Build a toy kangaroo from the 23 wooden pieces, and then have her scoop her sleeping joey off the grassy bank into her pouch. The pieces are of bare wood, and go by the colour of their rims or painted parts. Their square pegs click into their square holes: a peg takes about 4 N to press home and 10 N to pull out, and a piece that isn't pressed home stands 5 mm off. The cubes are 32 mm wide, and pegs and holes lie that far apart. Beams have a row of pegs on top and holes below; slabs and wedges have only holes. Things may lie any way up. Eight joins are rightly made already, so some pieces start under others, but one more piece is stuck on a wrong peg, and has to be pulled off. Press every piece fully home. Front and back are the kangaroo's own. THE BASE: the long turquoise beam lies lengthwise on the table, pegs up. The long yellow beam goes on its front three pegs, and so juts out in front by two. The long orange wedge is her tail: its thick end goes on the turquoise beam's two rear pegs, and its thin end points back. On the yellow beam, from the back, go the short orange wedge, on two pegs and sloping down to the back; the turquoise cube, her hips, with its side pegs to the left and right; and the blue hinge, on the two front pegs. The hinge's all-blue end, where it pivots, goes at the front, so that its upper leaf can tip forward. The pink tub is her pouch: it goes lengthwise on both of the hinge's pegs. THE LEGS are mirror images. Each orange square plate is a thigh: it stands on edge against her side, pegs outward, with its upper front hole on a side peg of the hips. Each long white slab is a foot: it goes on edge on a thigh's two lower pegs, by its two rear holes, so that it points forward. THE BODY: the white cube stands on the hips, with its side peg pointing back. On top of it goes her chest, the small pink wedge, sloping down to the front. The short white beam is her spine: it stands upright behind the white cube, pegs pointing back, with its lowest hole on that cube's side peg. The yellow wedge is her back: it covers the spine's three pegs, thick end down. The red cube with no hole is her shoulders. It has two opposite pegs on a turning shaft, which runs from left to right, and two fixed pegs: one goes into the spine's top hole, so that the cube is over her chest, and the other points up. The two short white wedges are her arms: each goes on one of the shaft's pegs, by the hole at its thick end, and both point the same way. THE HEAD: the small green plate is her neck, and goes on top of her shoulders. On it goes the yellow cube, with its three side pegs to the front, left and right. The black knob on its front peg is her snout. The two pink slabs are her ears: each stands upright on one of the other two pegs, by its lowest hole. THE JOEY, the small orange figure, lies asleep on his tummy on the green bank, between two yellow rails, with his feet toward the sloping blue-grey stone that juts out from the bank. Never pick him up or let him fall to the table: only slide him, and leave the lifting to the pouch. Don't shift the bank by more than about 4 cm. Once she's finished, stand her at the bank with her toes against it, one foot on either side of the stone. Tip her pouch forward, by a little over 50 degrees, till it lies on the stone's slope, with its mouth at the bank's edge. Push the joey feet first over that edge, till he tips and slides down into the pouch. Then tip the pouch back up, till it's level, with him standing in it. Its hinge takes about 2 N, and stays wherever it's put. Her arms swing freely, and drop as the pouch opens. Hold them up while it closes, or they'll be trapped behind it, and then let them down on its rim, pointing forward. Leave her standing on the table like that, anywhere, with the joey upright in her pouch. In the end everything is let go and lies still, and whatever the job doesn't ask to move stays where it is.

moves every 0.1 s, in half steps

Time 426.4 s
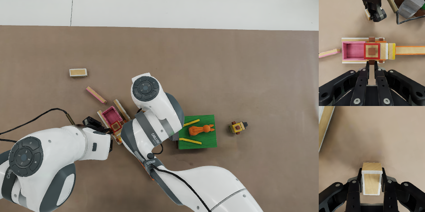C581 R496713281500600500543500590032e557608185 L459681253522596514556499417013e400577143

R500500500500500500469 L501500502501500502487
hold
hold
hold
hold
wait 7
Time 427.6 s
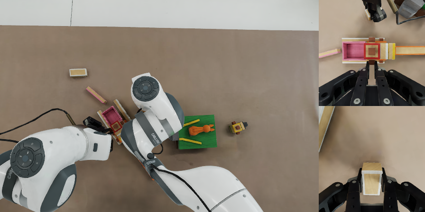C581 R496713281500600500543500590032e557608186 L459681253522597514556499417013e400577143

hold
R500492500
R500484500
R499468498498498504490
R499452498497494507490
R498438494491488516490
R498426490486484522490
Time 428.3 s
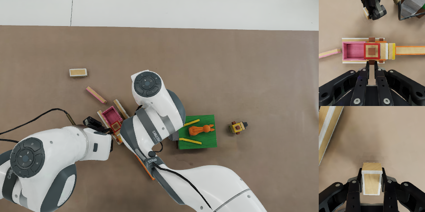C581 R494708281496600497539504592032e559607186 L459681253522597514556499417013e400577143

R499424484482478530490
R497424482481476535490
R496430481481474540490
R494434480481474540490
R494436480482472541490
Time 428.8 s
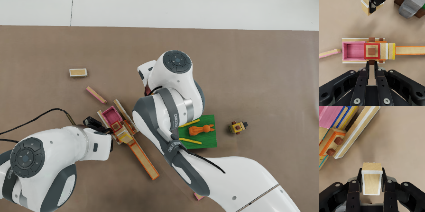C581 R492696280473595482520524595032e567605189 L459681253522597514556499417013e400577143

R491438480482472541490
R491442480485474542490
R489446481485476542490
R489456481488476542490
R487464482489478544490
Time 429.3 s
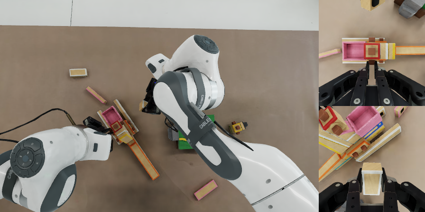C581 R489685277451581467494535594032e574605193 L459681253522597514556499417013e400577143

R486474483489478544490
R484482484489480544490
R484488487490482546490
R482490488490482546490
R482490488491484547490
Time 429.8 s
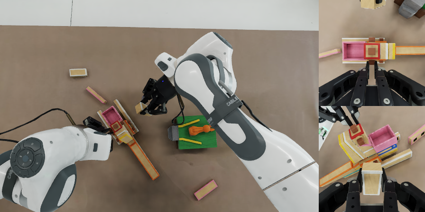C581 R487679274434560456471534589032e579607198 L459681253522597514556499417013e400577143

R482490488491484547490
R482488488491486547490
R482488488491486547490
R482488488493488549490
R480490489493490549490
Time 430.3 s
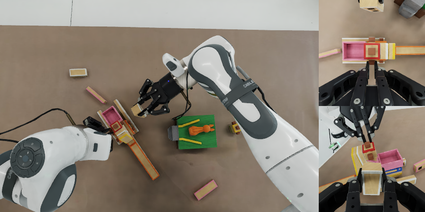C581 R484674272422535447452523585032e583613203 L459681253522597514556499417013e400577143

R478496486493492549490
R476502483493492549490
R472514478493494546490
R470524477492496542490
R475526481492496527490
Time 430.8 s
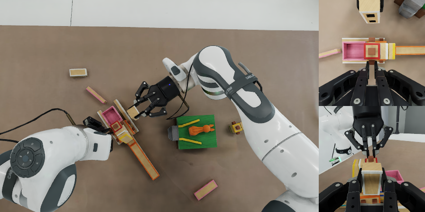C581 R480672269418508444444507583032e586620208 L459681253522597514556499417013e400577143

R481532484493498517490
R485532486495498511490
R486530487496498508490
R489526488495498503490
R489528488493498500490
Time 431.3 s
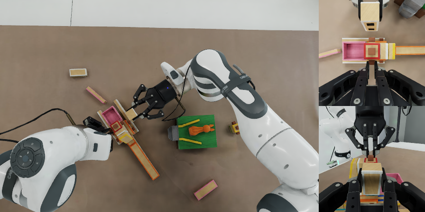C581 R478675268418500443443502582032e586625210 L459681253522597514556499417013e400577143

R489530488493498497490
R489528488493498497490
R487526485495498496490
R484524484495498496490
R484522484495498496490
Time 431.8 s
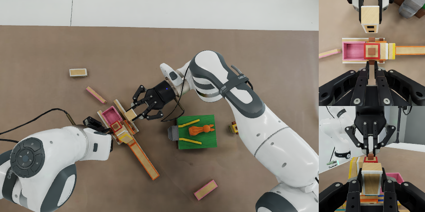C581 R477676268418499443443501582032e586626211 L459681253522597514556499417013e400577143

R484522484494500495490
R485522486494500495490
R488524486495500493490
R488524486495500493490
R488524486495500493490
R489524488495500493490
R489524488495500493490
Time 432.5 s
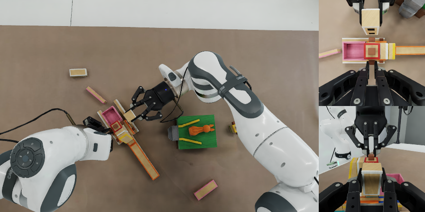C581 R476677267418499443442502582032e585626211 L459681253522597514556499417013e400577143

R492520491495500493490
R495512496497500495490
R500504500
hold
R502498503
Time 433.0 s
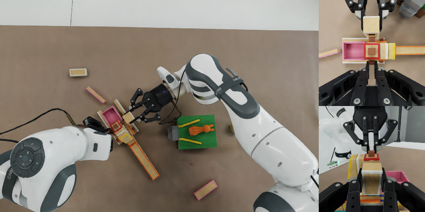C581 R475679266418499443443504582032e585627211 L459681254522597514556499417013e400577143

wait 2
R500496500
R500496500
R499496498
R498498497503498498490
R495498496
R493500493
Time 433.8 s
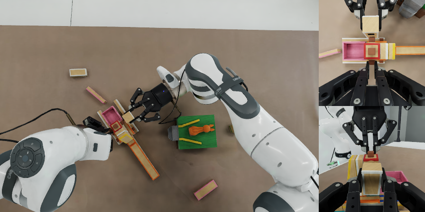C581 R475679266418499442443504582032e585627211 L459681254522597514556499417013e400577143

R495502493
R498504494
R499504496
R502504496
R502502496
R502502496
R502502496
R502502496
R502504496
R502504496
R502504496
R502504496
R503504493
R502504492
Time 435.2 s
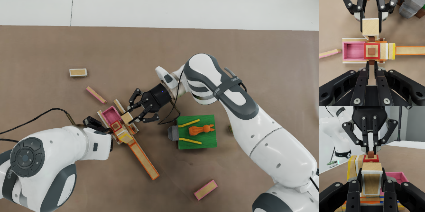C581 R474679265418500442442504582032e584626210 L459681254522597514556500417013e400577143

R500504493
R498502494
R498500497
R497500495
R494500495
R493500493
R490502490
R488502489
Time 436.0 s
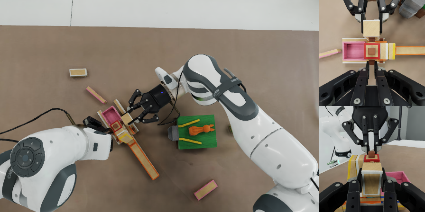C581 R474679265418501442443505582032e584626210 L459681254522597514556499417013e400577143

R488502489
R489502488
R489502488
R489502488
R489502488
R489502488
R489502488
R489502488
R489500491 L503500498
R487500495 L505500497
R485500496 L508500494
R484498499 L511500495
R484498501501500502490 L514500493500502500490
R482498503 L516500491
R482496505 L519500489
R481496508 L522500490500504500490
R481496508 L522500490
R481496508 L522500490
R481496508 L522500490
R481496508 L522500490
R481496508 L522500490
R481496508 L522500490
R481496508 L522500490
R481496508 L522500490
R481496508 L521500488
R481498508501502502490 L523500487
R480498509 L523498487
R480500509 L524498486
R480500509 L524498486
R480500509 L526498485
R478502510 L526498485
R479502512 L526498485
R479502512 L526498485
R479502512 L526498485
R479502512 L526498485
R479502512 L526498485
R479502512 L526498485
R479502512 L526498485
R479502512 L526498485
R479502512 L526498485
R485502510 L523498487
R494502509 L519498489
R503500508 L513498491
R510500510500500500490 L508500494499500498490
R511500509 L508500494
R516500513 L505500497
R519498516499500503490 L502500499
R523496518 L500500500
R515494514
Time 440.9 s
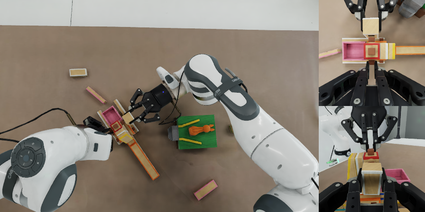C581 R475680266418502443443505582032e584625210 L459681254521597514556500417013e400577143

R508492509
R506492505
R506492505
R506492505
R506492505
R506492505
R506492505
R506492505
R505494507
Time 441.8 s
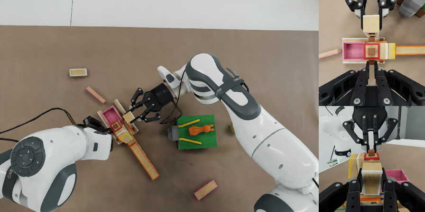C581 R476679266418502443443505582032e585625210 L459681254522597514556499417013e400577143

R503498505
R501502504
R497504502
R497506502
R497504502
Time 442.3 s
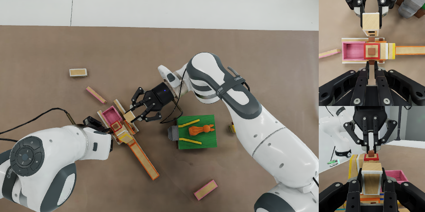C581 R476679266418501443443504582032e585626210 L459681254522597514556499417013e400577143

hold
hold
hold
hold
hold
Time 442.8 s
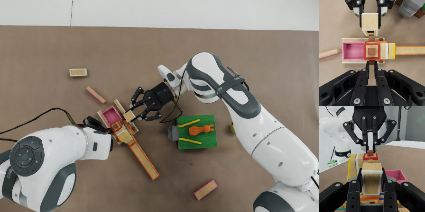C581 R476679267418500443443504582032e585627211 L459681254522597514556499417013e400577143

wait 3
R498500497
R494498495
R493498493
R492500491
R492502491
R492502491
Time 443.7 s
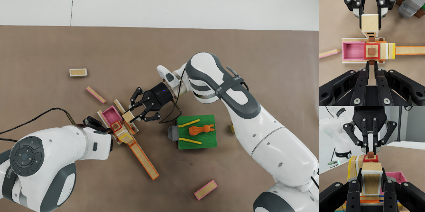C581 R475678266418500442442504582032e585627211 L459681254522597514556499417013e400577143

R492504491
R493504493
R493506493
R494506495
R494506495
R494506495
R495506496
R496504498
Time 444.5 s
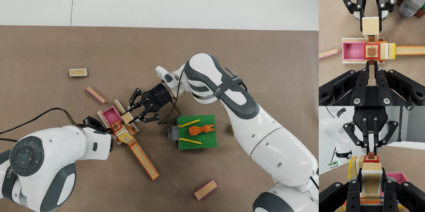C581 R474678265419500442442505581032e584627211 L459681254522597514556499417013e400577143

hold
hold
hold
hold
R502496499
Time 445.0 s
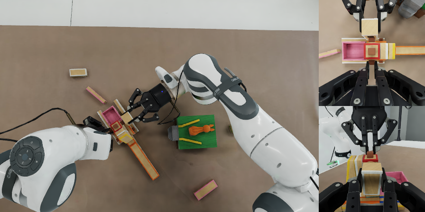C581 R474679265418500442442505582032e584627210 L459681254522597514556499417013e400577143

R501496497
R498496497
R495498496
R495500496
R493500497
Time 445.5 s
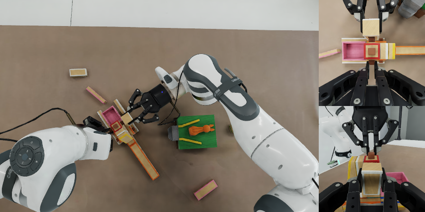C581 R474678265418501442442505582032e584625210 L459681254522597514556499417013e400577143

R493500497
R489500495
R487500495
R484498491
R484498491
R484498491
R486498490
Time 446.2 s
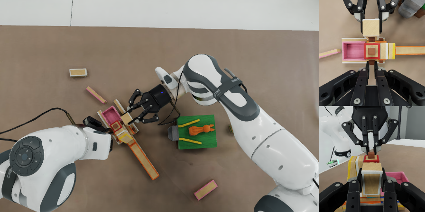C581 R474679265418502443443505582032e584625210 L459681254522597514556499417013e400577143

R486498490
R486498490
R486498490
R486498490
R486498490
R485500493 L503500498
R485502496 L505498497
R483504497 L509498496
R484504499 L511498495
R484506501499500503490 L513498494
R482506503 L515498494500502500490
R482508505 L519496492
R482510505498502501490 L520496491
R482508505 L520496491
R482508505 L520496491
R482506505 L520496491
R482506505 L520496491
R482506505 L520496491
R482506505 L520496491
R482506505 L520496491
R482506505 L520496491
R482500503 L519498492
R484496501 L517498493
R484492501499500503490 L515500494
R486488500 L514500495
R484484499 L513502498
R486480497 L512502499
R488476496 L510504500
R488474496499498503490 L508504502500500500490
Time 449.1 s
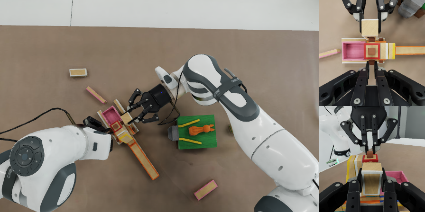C581 R473678265418503443443505582032e584624210 L459681253522597513556499417013e400577143

R489476495 L508504502
R489480495 L508504502
R489484495 L508504502
R489486495 L508504502
R489486495 L508504502
R489486495 L508504502
R489486495 L508504502
R489486495 L508504502
R491492494 L508502502
R490496492 L509500503
R492502491 L508500504
R492506491 L508498504
R493512490 L508496504502500499490
R493518490 L507494507
R492522488 L507494507
R494528487 L507492507
R494528487 L507492507
R494526487 L507492507
R494526487 L507492507
R492526488 L507492507
R492526488 L507492507
R492526488 L507492507
R492526488 L507492507
R492524488 L507492507
R493524490 L507492507
R493524490 L507492507
R493524490 L507492507
R492524491 L509492506
R492524491 L509492506
R492524491 L509492506
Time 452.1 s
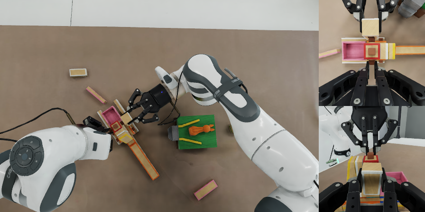C581 R474678265418504443443505582032e584624209 L459681253522597513556499417013e400577143

R490522492 L509492506
R490522492 L509492506
R489520495 L511492505
R489520495 L511492505
R489520495 L509492506
R489520495 L509492506
R489520495 L511492505
R489520495 L511492505
R489520495 L509492506
R489520495 L511492505
R494514499 L508494504
R500510500498500501490 L505496504
R506504505 L504498502
R511502509 L501498502500498500490
R512500511 L500500500
R517500515498500504490
R521500520
R526500523497498507490
R526500523497498507490
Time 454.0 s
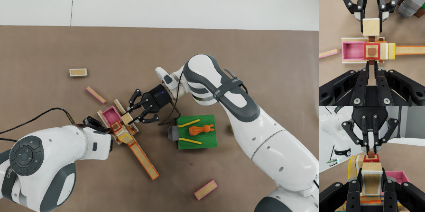C581 R474678265418504443443505582032e584624209 L459681253522597513556499417013e400577143

R519500521497500507490
R511504516496500505490
R510506515496500505490
R510506515496500505490
R510504515496500505490
R510506515496500505490
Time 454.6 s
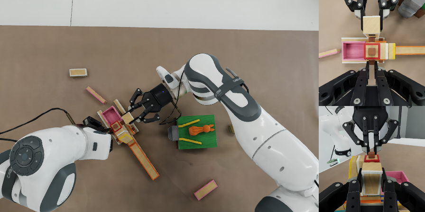C581 R475678265418503443443505582032e584624209 L459681253522597513556498417013e400577143

R510506515496500505490
R510504515496500505490
R507504514496500505490
R504500512
R500498507
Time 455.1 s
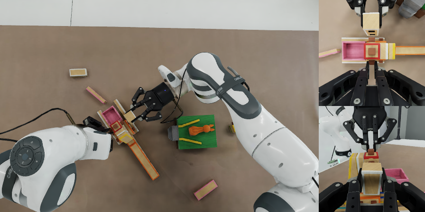C581 R476679267418501443443505582032e585626211 L459681253522597513557499418013e400577143

R497496502
R494494499
R496494498
R499496498
hold
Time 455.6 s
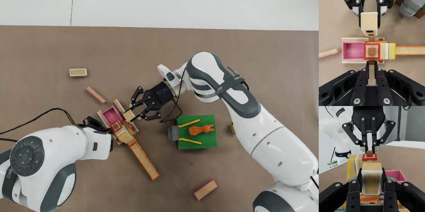C581 R476678267418500442443505582032e585627211 L459681253522597513557499418013e400577143

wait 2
R498502497
R495504493502500496490
R493504493
R490504492
R488504489
R488506489
R489506491
R490506492
R491508494
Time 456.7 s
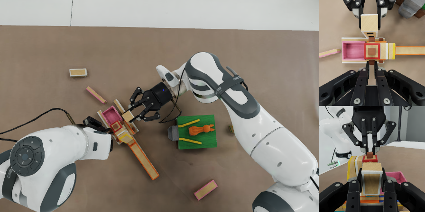C581 R475678266418500442442505581032e584627211 L459681253522597513557499418013e400577143

R493508493
R493508493
R493506493
R495504493
R499502496
R503500498
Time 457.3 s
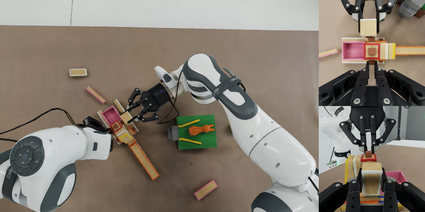C581 R473679266418501443443505582032e584627211 L459681253522597513557499418013e400577143

R506498498
R506500498
R504500499
hold
hold
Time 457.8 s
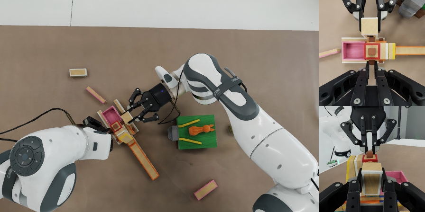C581 R474679266418502443443506582032e584626210 L459681253522597513557499418013e400577143

R500504500
R499504498
R499504498
R497502499
R496502498
R496502498
R496500498
R494500499
R494500499
R493500497
R492500496
R489500495
R488500494
R487500492
R487500492
R487500492
R487500492
R487500492
R487500492
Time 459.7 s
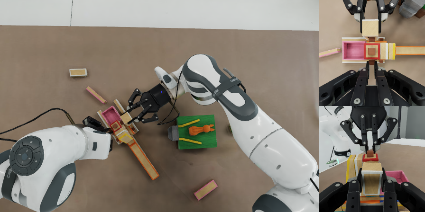C581 R473679265418502443443505582032e584626210 L459681254522597513557499418013e400577143

R489500491
R489500491
R489500491
R489496491 L504500499
R488494494 L506500498
R488490494 L508500497
R487488495 L509502499
R488484496 L510502498
R488482496 L512502496
R486478497 L514502495500502500490
R487476499 L517504496
R487476499 L517504496
R486478497 L515504497
R486478497 L515504497
R488480496 L515504497
R488480496 L515504497
R488480496 L515504497
R488480496 L515504497
R488480496 L515504497
R489486495 L513502498
R492492491 L513500501
R492498488 L511498502
R494504487 L509498506502500499490
R494504487 L509498506
R496508483 L507496507
R497514482498496501490 L506494508
R497514482 L507494510
R498518480 L505494511
R501524477 L502492513
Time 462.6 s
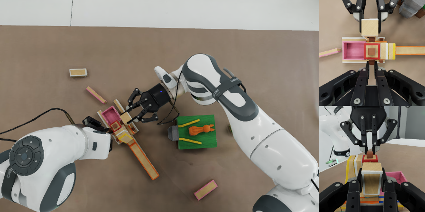C581 R473679265418503443443505582032e584625210 L459681254522597513557499418013e400577143

R501524477 L502492513504498499490
R500522478 L503492515
R499514481 L504492512
R496506483 L504492512
R496504483 L504492512
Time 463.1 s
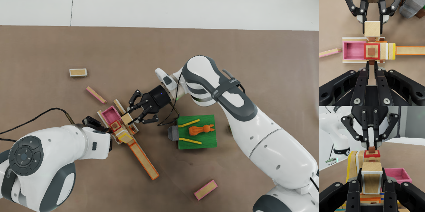C581 R473681265418503443443505582032e584625210 L459681254522597514557499418013e400577143

R496504483 L504492512
R496504483 L504492512
R496504483 L504492512
R496504483 L504492512
R503502491 L504494509502500499490
R508502497498498501490 L505496504
R513500505 L504498499
R519500514500500500490 L503498498500502500490
R519500514 L505500497
R519500514 L503500498
R519498514 L503498498
R518496512 L503498498
R517496510 L503500498
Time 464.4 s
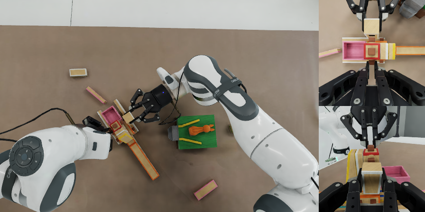C581 R475682266417504444444505583032e584625210 L459681254522597514557499418013e400577143

R513490508
R509486506498496501490
R506484505
R505486504497496502490
R500490500
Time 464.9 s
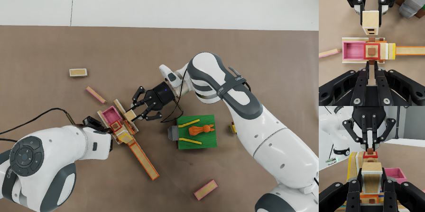C581 R477679267417503444444503583032e585625210 L459681254522597514557499418013e400577143

R495494496
R492498496
R492498496
R492498496
R492498496
R492498496
R492498496
R493500497
R494502499
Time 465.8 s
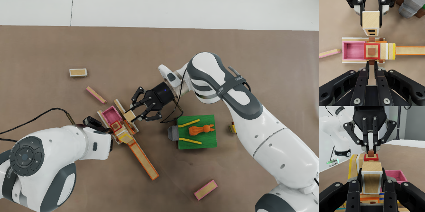C581 R476678267418502443443504582032e585625210 L459681254522597514556499417013e400577143

R497504502
R497504502
R499504503
R499504503
hold
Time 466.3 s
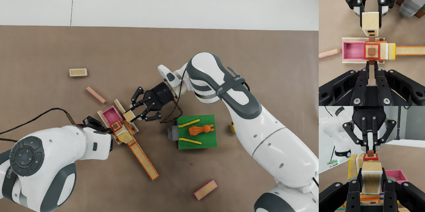C581 R476679267418501443443505582032e585626210 L459681254522597514556499417013e400577143

hold
hold
hold
hold
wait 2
R499502496502500496490
